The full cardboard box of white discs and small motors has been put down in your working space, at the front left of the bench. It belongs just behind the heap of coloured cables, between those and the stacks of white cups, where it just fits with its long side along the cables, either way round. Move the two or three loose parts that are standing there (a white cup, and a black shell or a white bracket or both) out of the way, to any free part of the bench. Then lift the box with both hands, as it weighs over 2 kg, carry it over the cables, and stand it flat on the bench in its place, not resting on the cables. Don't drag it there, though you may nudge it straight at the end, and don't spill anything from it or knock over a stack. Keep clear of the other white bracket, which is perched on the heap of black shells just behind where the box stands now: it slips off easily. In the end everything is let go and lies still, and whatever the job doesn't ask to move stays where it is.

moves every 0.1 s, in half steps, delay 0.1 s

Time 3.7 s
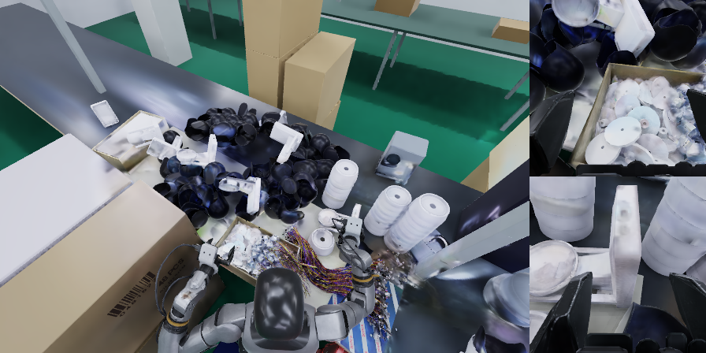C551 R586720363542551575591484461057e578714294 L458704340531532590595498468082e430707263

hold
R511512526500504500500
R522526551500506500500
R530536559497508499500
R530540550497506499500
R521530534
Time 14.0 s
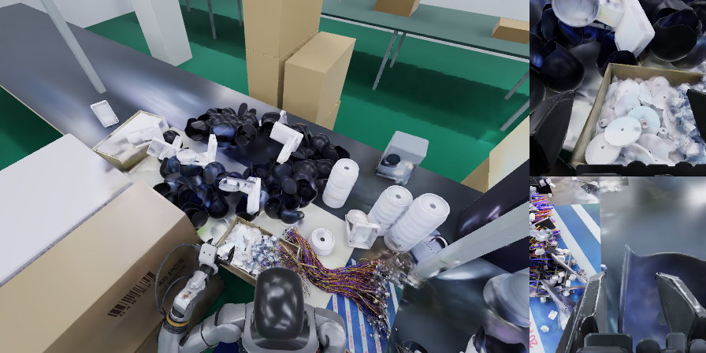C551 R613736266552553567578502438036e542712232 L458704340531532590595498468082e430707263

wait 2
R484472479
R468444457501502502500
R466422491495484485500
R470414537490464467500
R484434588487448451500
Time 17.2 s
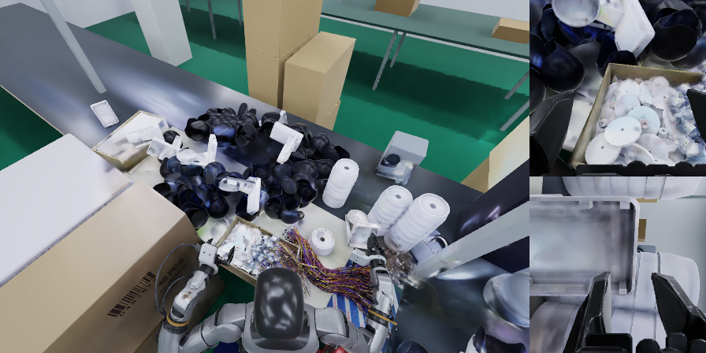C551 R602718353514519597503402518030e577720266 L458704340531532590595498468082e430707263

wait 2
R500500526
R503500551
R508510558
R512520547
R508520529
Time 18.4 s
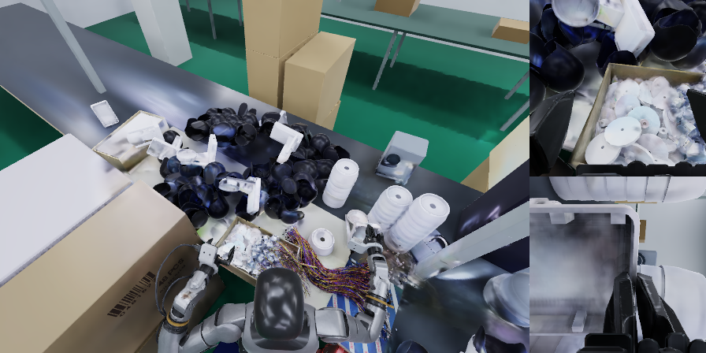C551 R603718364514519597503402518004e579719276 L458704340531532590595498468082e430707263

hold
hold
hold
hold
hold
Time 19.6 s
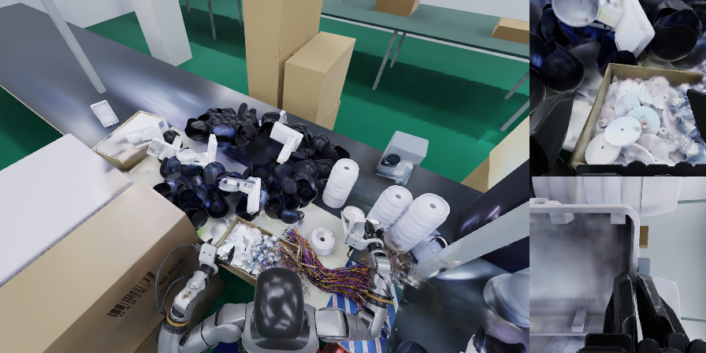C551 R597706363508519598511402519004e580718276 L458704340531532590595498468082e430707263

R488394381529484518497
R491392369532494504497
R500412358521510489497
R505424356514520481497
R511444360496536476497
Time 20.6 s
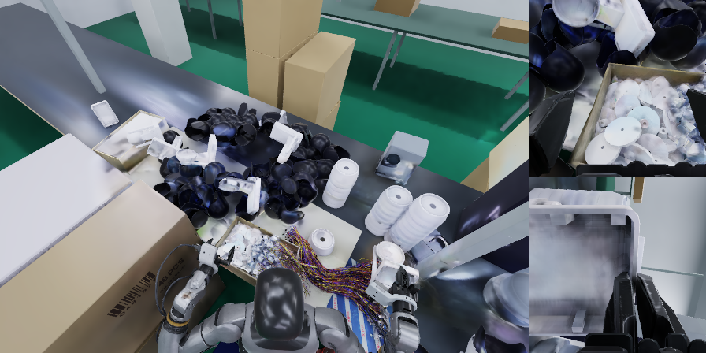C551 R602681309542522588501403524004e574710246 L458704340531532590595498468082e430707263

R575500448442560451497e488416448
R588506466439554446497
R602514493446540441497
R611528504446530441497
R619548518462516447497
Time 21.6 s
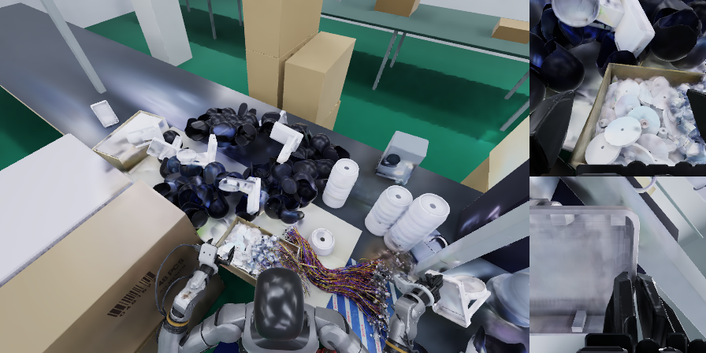C551 R642697307586513550474426562004e577705246 L458704340531532590595498468082e430707263

R580540459571548532497
R584530453570556531497
R574534450562558528497
R563544449552556525497
R540548461531540515497
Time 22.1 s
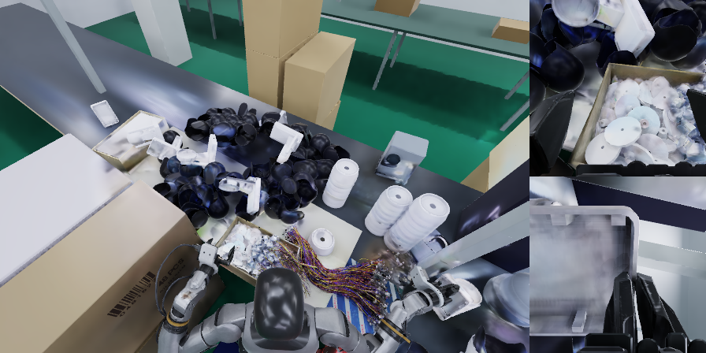C551 R658708301596516525512402515004e578717261 L458704340531532590595498468082e430707263

R524556470517526508497
R510542483503512501497
R504524494498504496497
R501506497495500493525
R501504497497500497525
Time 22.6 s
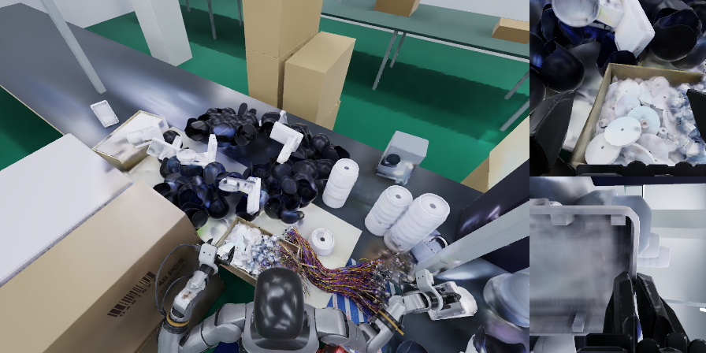C551 R661718296597520512520402501007e577720268 L458704340531532590595498468082e430707263

R500500500497500497517
hold
hold
hold
hold
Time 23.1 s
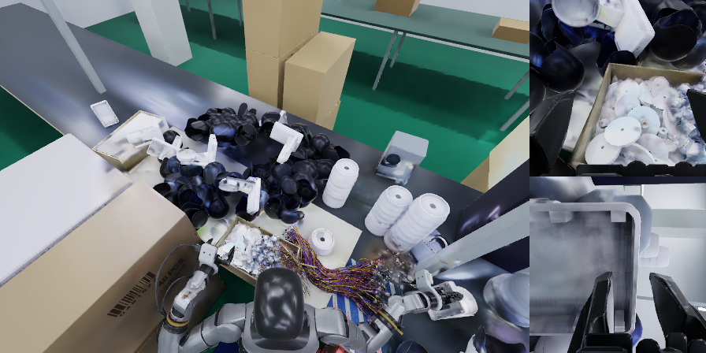C551 R661719297597519512519402501027e577721268 L458704340531532590595498468082e430707263

hold
hold
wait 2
R467494495
R435488491502502499500
R405484513501478506500
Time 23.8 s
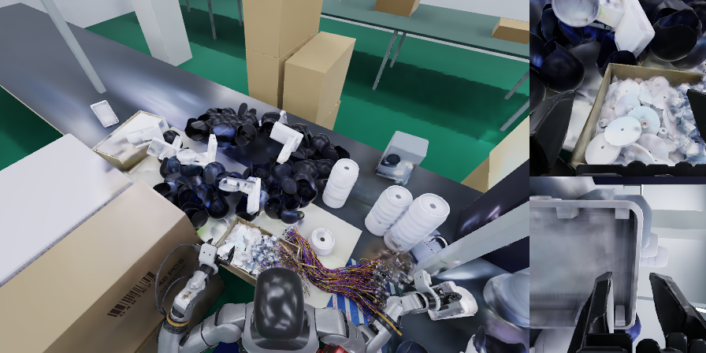C551 R658719296597519511519402503027e576721266 L458704340531532590595498468082e430707263

R395482539501452513500
R395490565500430524500
R400494581500424530500
R402498586500426539500
R402500586499428544500
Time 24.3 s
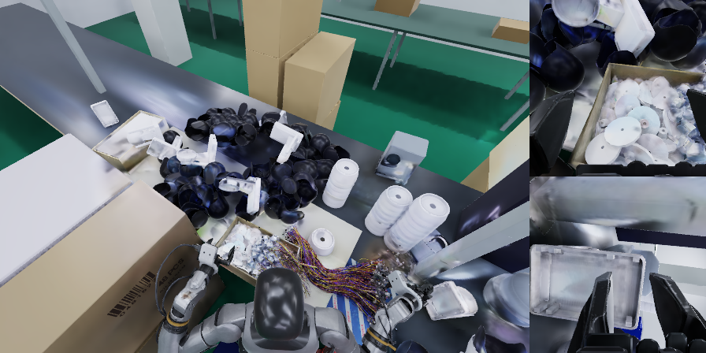C551 R637718306582534547530406515027e571721254 L458704340531532590595498468082e430707263

R404504585497434549509
R404510581493440555509
R404516581491452559510
R404520581488458562506
R401530582481468563508e543464560
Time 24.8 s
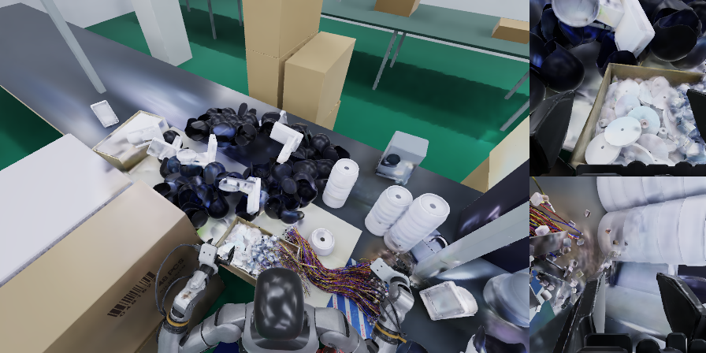C551 R614719327535558574549422538039e578715259 L458704340531532590595498468082e430707263

R400536581476474561506e539460566
R395546580473484558508
R394552581471490554506
R392558577465498546500
R392562573460500539500
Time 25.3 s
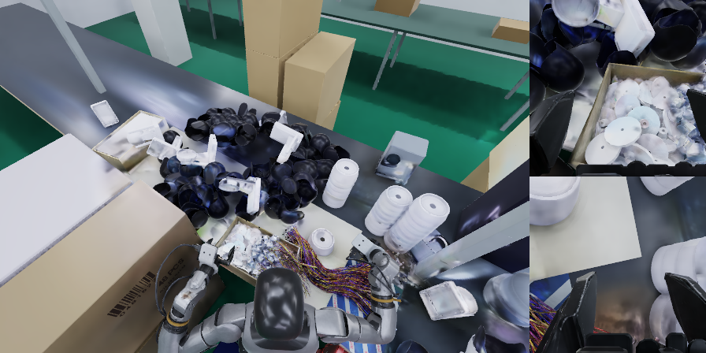C551 R590724347496574567566452558050e585709277 L458704340531532590595498468082e430707263

R400564561455504528500e483472607
R407564551454504520500e471470604
R427558534456506510500
R445546524462506503500
R472528510477504501500
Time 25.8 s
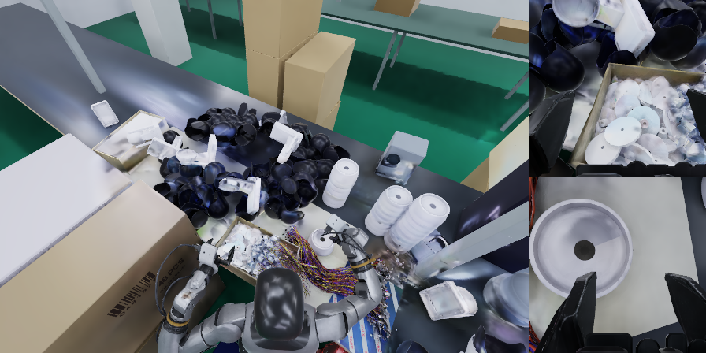C551 R568734360483588544571480567050e581704299 L458704340531532590595498468082e430707263

R493510503489504500500
hold
R498492505
R497488508
R497488508
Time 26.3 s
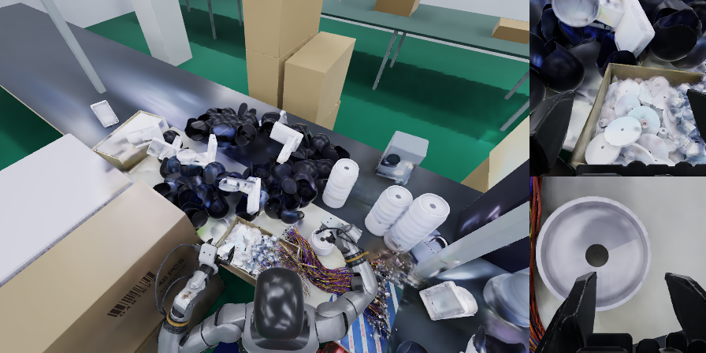C551 R566738360484592536572486568050e579703303 L458704340531532590595498468082e430707263

R496490506
R498494505
R499494503
R499496503
hold
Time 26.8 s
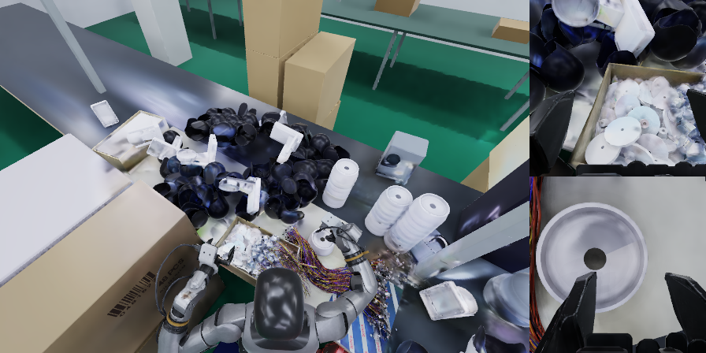C551 R566737361484592537573486567050e578703304 L458704340531532590595498468082e430707263

hold
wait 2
R494516507
R489534516
R493544518
R499546513
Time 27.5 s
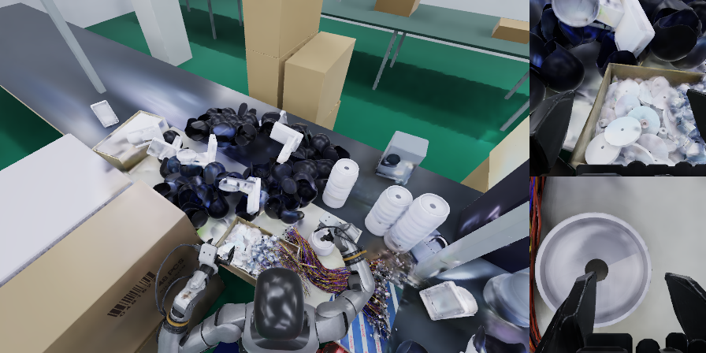C551 R564739363482591538572486568050e577704305 L458704340531532590595498468082e430707263

R503540507
R502532506
R503522503
R503516501
R504512498499500498460
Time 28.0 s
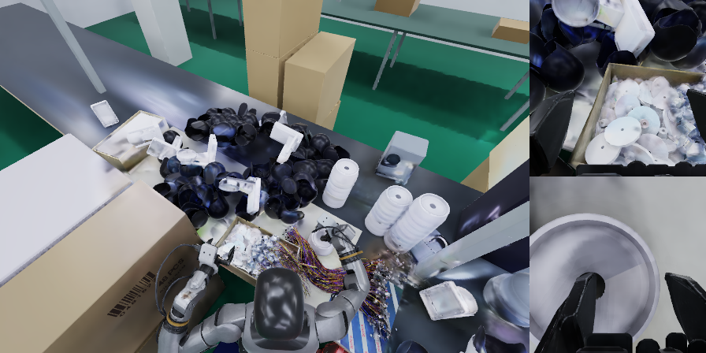C551 R563746365483591538573486567050e574707306 L458704340531532590595498468082e430707263

R501510497499500498460
R500508496499500498460
R502508495499500498460
R502508495497500499460
R502508495
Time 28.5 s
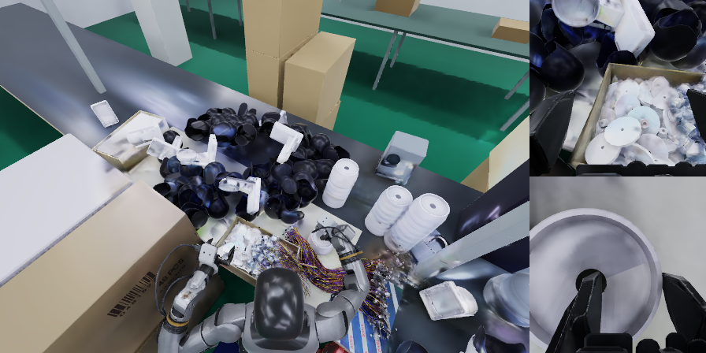C551 R564746365483591539572485567043e574707306 L458704340531532590595498468082e430707263

R502508495
R502508495
R500508496
R500508496
R503508497
R502508495
R502508495
R511478506
R521448517499500498490
R548422510504508514490
R568412501509514526490
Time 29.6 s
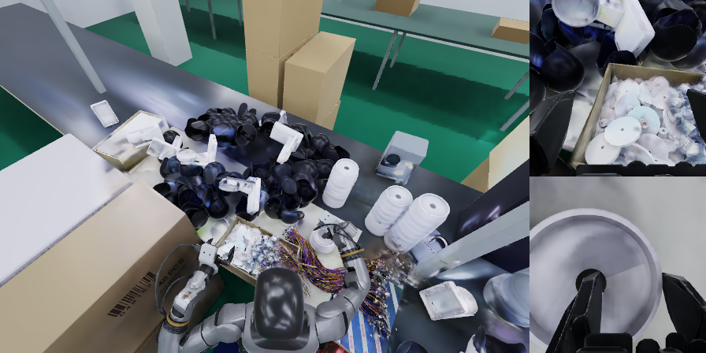C551 R567741366484591538573485567042e575705306 L458704340531532590595498468082e430707263

R587424473516526541490
R590436456523532547490
R593440442526538545490
R586432443531540541490
R588430436530544533490
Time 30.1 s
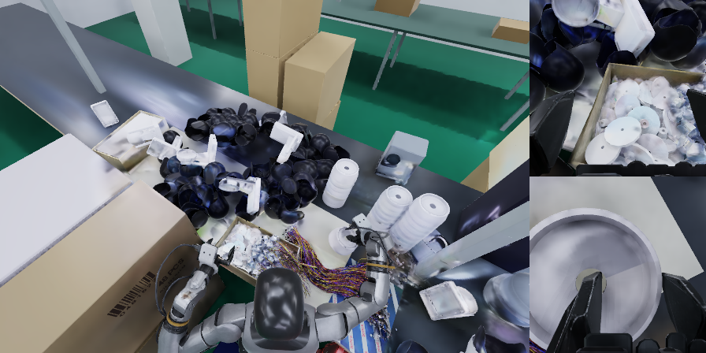C551 R587731356473582551589502545042e584701294 L458704340531532590595498468082e430707263

R588430431527548527490e525486417
R587430425524552520490e518482420
R583430420521552517490
R578438414516554511490
R581442406511556504490
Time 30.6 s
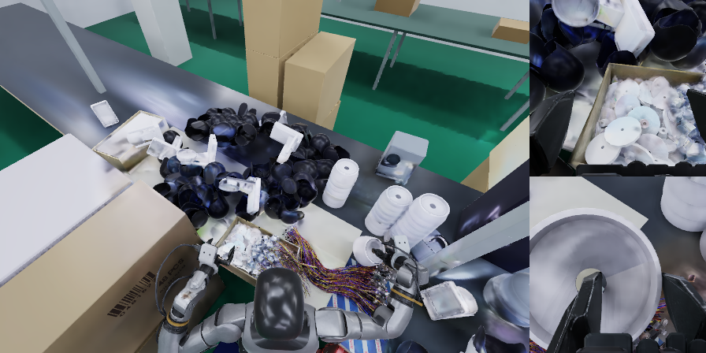C551 R608722338484571569599516506042e588700276 L458704340531532590595498468082e430707263

R577458397502554499490
R577474390494552496490
R570488385487548495490
R566496380483546492490
R557508375478540494490
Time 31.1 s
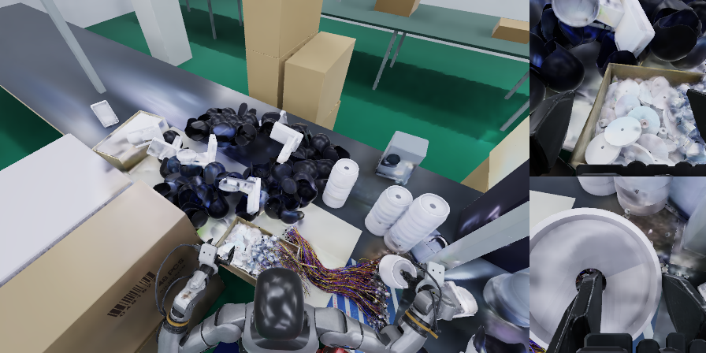C551 R625719313513575565593514465042e588697263 L458704340531532590595498468082e430707263

R552518373475536498490
R545542378470526500490
R541562384465518500490
R537580414459506492490
R535590439456496484490e492518492
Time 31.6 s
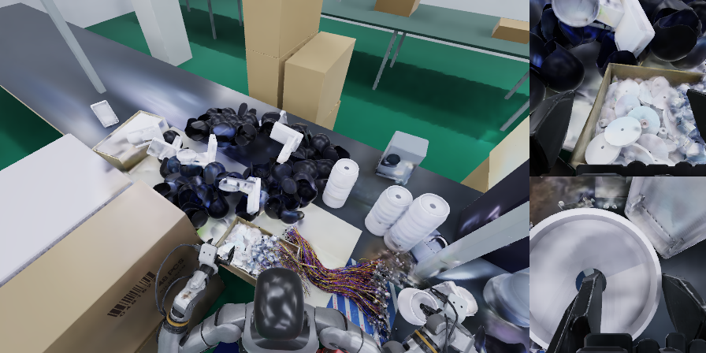C551 R635728287526587542582502443042e585696255 L458704340531532590595498468082e430707263

R523582468465492485490e494524496
R513572485477492488490
R507552495489496494490
R503534497494496496490
R504512494497498497514
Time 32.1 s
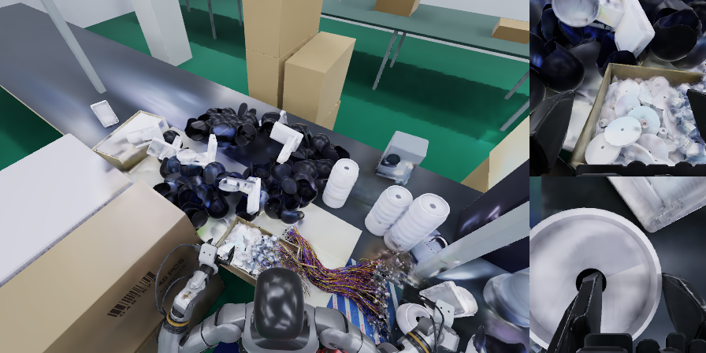C551 R639745281532591527584487447042e584702255 L458704340531532590595498468082e430707263

R504502494497500499511
R500502491498500501508
R499500494
R499498494
R499498494
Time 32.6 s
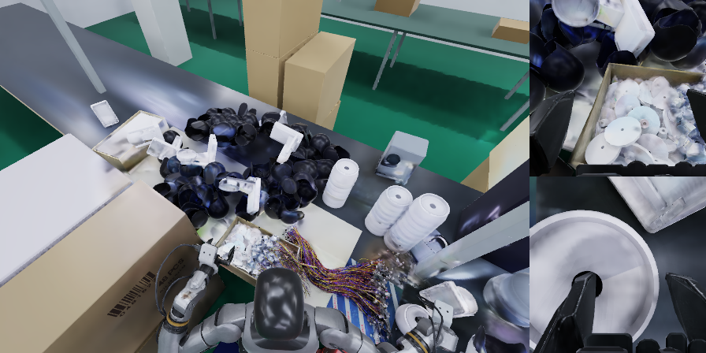C551 R639746281532591527584486448051e584703255 L458704340531532590595498468082e430707263

R500498496
hold
hold
hold
hold
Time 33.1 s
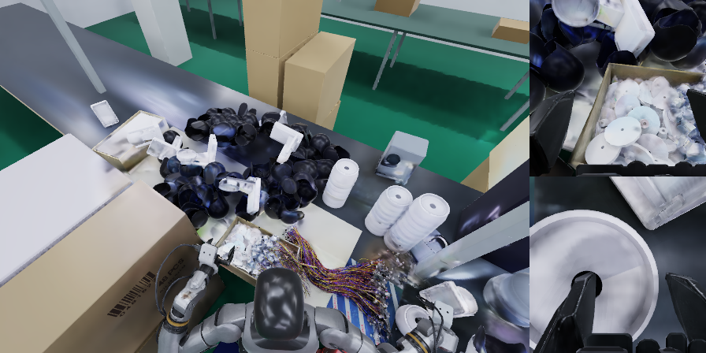C551 R639746280532591526584486448051e584702254 L458704340531532590595498468082e430707263

hold
R492464492
R483426486
R455416526496482506500
R431426576496462515500
R411450602492452521500
R403466603490450522500 Le499488492
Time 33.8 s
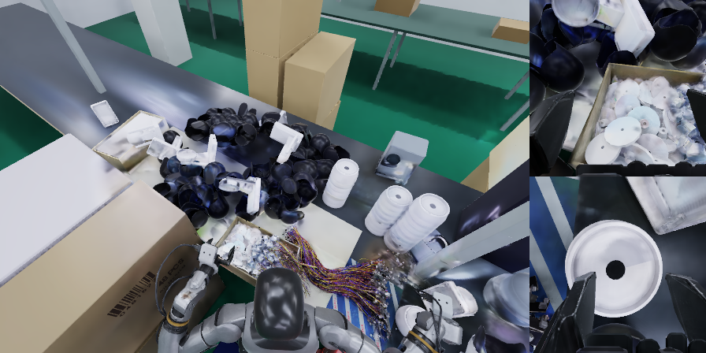C551 R631732285525594525591486461051e585694253 L458704340531532590595498468082e430707263

R398482601487450521500 L514486531513510501500e493492518
R394488596486450519500 L524472561528520503500
R389494592489448516500 L540458587546522521500
R387498586490446513500 L547460593555516541500
R383502577494442511500e504468549 L556458585562506562500
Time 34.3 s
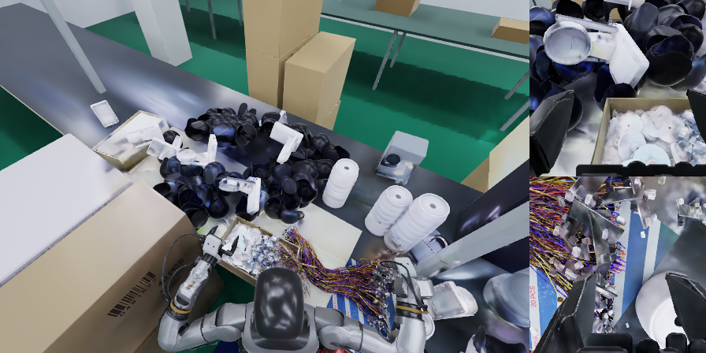C551 R608727308503598521600496503051e588685263 L463697351539516591591511459082e428705272

R382500569495440509500e499462548 L556458574564498572500
R371500560502438510494 L551460563562490582500
R371494558511438510494 L545464554561488589500
R368494547516438511493 L535474550555482596489
R367492540519438509500 L527488552549476603489
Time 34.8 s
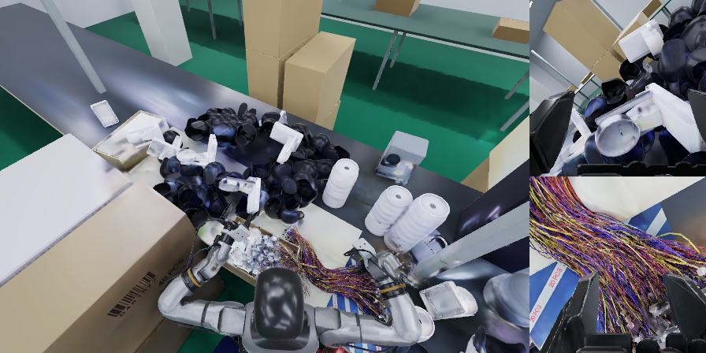C551 R582725322489597520587499549046e588678273 L477681366537490592563576483080e428693291

R364490533524440509494 L515502550545476613484
R360486530529440511500 L506500543545478620489
R359482526532438512495 L496512532542488626484
R356478525532436512500 L494520520539496629489
R361478521526430504495 L483540507530508629484
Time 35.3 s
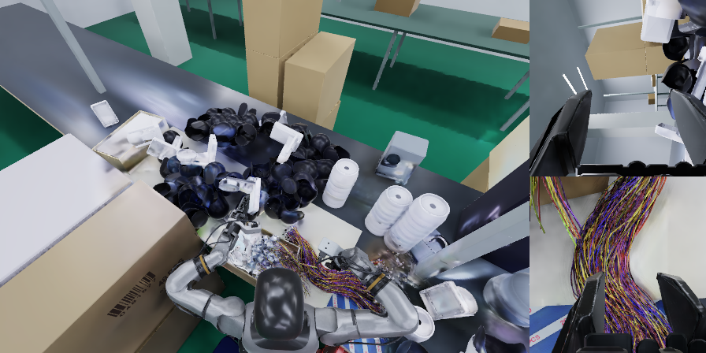C551 R554724328475593527554490584038e584669279 L482679374538490592482597518054e431689301

R364478518522426495500 L477552497522518626488
R384470509526418484494 L463568481507526617484
R425458517529442492500 L477546482501518574489
R462442532535468496500e510528518 L491518489501510532495
R485456531524492500500e504512505 L506494498502506506500
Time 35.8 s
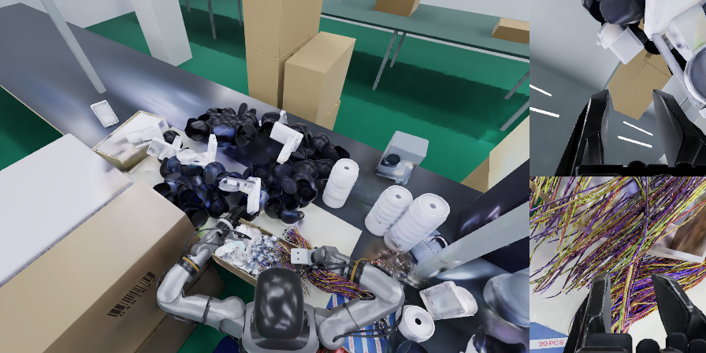C551 R532725327469594517506484598030e578665291 L477692372548516586423555532031e429683293

R494472522515500500500 L502488499
R496474521513500501500 L500486500
R498482516510500502500 L503482501506500499500
R500488511505502502500 L503484501
R501492508 L501488502
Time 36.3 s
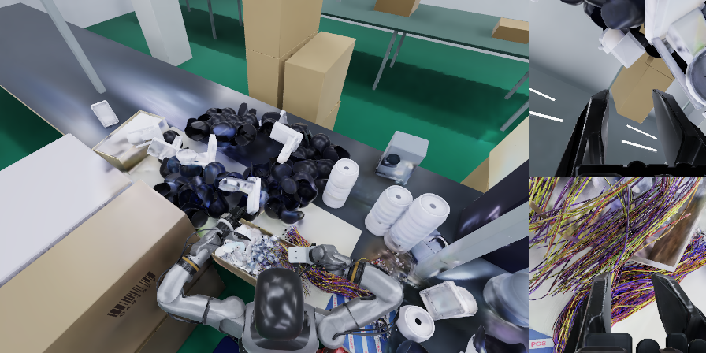C551 R531722329469592523502477597030e578667292 L478692372549517585423554534031e429683293

R502494506 L502494499
R502498504
hold
hold
hold
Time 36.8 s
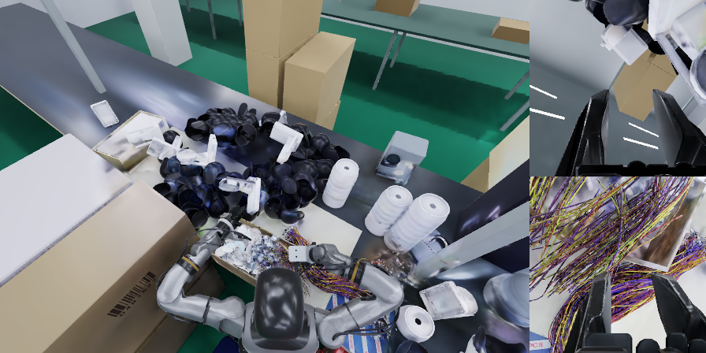C551 R531721330468592524503476597030e579666292 L478691372549516586423553534031e429683293

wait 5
R502498499e500500500
R505498502501502497500e501498497
R512496503503504497500e501496493
R519494505504506494500e502494490
R527496506504510494500e504496485
R533496505504512494500e505496482
R537494506504514494500e506496480
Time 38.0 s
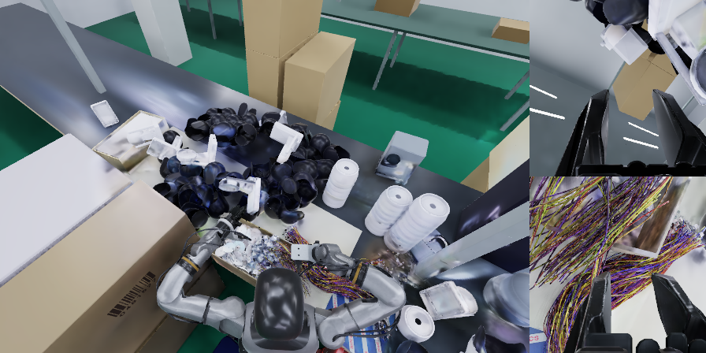C551 R535719332472591529508472596030e579666289 L478691372549516586423553534031e429683293

R544492505504514494500e508496477
R545492504504516494500e509498474
R549492503504518494500e510502474
R548496501501520497500e511504476
R548496499502522499500e512508473
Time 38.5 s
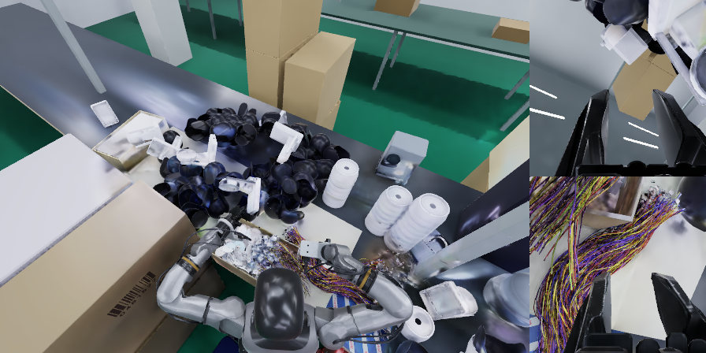C551 R544715334479590539519465592030e582666283 L478691372549516586423553534031e429683293

R545496498501520502500e513512475
R542498497502520504500e514518477
R535500496501518508500e515522478
R527500497500516511500e514526483
R516502497501510513500e514528487
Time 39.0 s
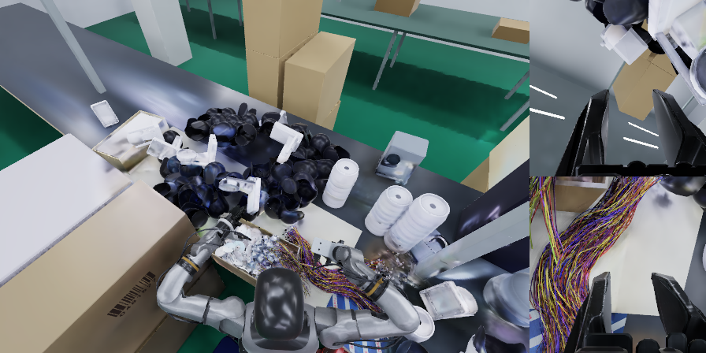C551 R553713335481587546535463586030e585670278 L478691372549516586423553534031e429683293

R506504499500508515500e514534496
R499512498496504517500e516542506
R490530491487500516500e513544516
R485548487479498516500e510542522
R476542489480494513500e505536526
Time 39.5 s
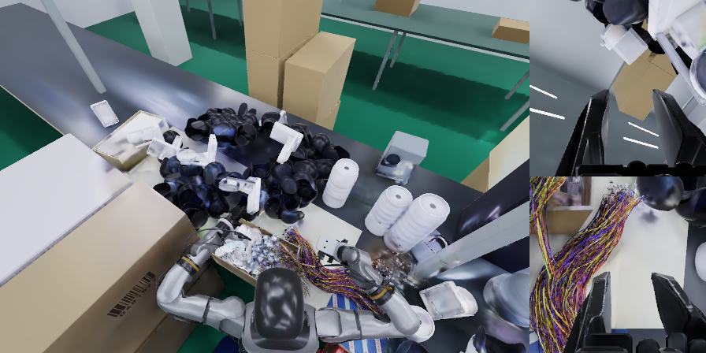C551 R551710336469581551543464583030e588678278 L478691372549516586423553534031e429683293

R464532492486488513500e504532533
R455528491486482508500e500528539
R448526490485476506500e494524546
R443522490487472501500e490516552
R443526485486472497500e486510554
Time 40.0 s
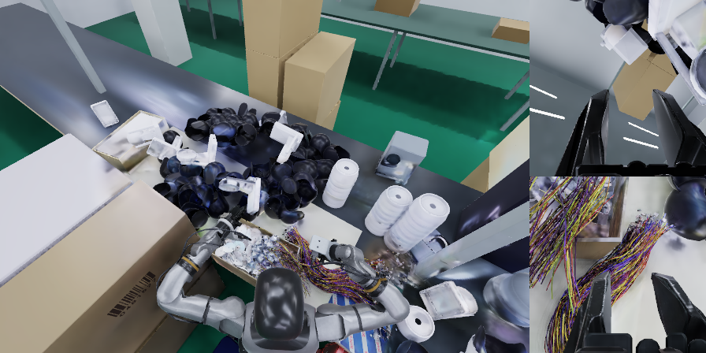C551 R540714336454579540534474590030e588685287 L478691372549516586423553534031e429683293

R442522482488470492500e481502556
R445522478490468487500e476494556
R450522476492468482500e474486555
R457522475492468477500e470480552
R463520475495470474500e467474549
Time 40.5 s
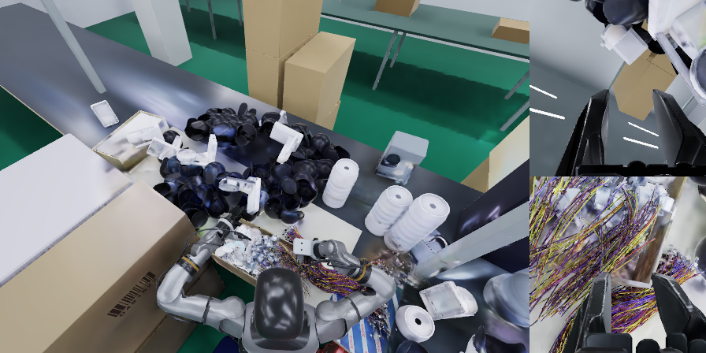C551 R526716333450583524509477597030e583685300 L478691372549516586423553534031e429683293

R472520475496472471500e464468544
R481522476499474468500e462464538
R487520480500476465500e462462534
R495518485504478463500e460460528
R503516488506482463500e462460523
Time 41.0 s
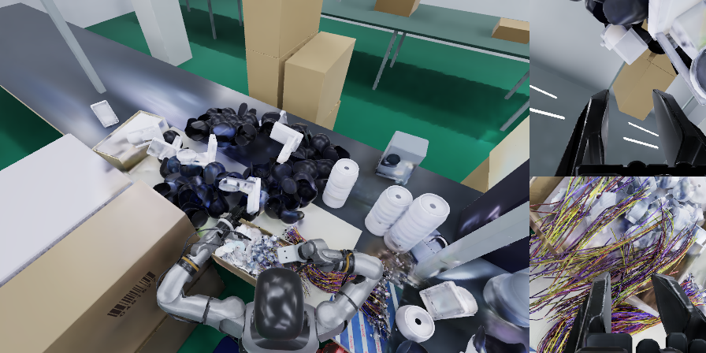C551 R520718328465592515482477596030e574678310 L478691372549516586423553534031e429683293

R509514492506484465500e465460515
R511510495507488466500e465462511
R514508498508490468500e468464507
R518506501509492470500e471468504
R519504503509494474500e477470501
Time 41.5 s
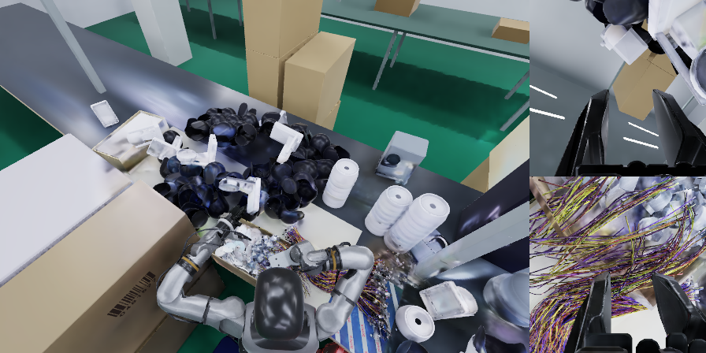C551 R521719327486597518465478591030e566670314 L478691372549516586423553534031e429683293

R517502504508496477500e480474500
R514500503507498482500e482478499
R512500503504498485500e487484499
R512500503504500489500e495490498
R508500503502500495500e497494499
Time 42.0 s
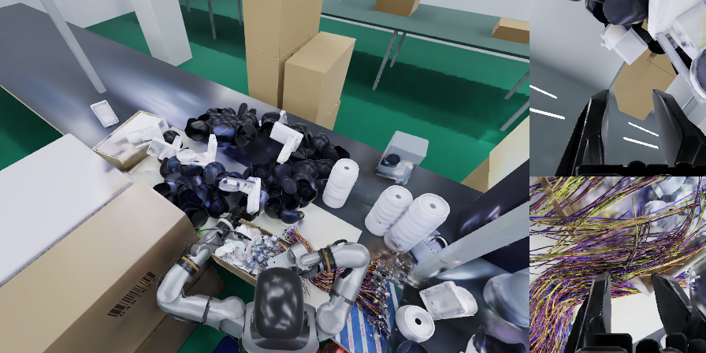C551 R523719328498597522459479589030e562665314 L478691372549516586423553534031e429683293

R505500502
R504500500
R505498502
R503498501
hold
